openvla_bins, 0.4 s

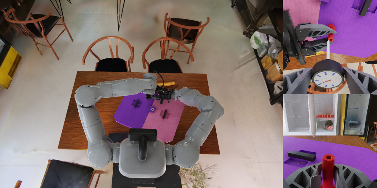R 68 5 1273, -98 -2 22, 12 -88 46, 17. L 66 -39 1144, 10 5 99, -98 -17 11, 40. Camera 1305, -2 -47 -89

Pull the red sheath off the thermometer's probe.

132 128 127 128 128 128 98 137 182 113 127 128 129 82
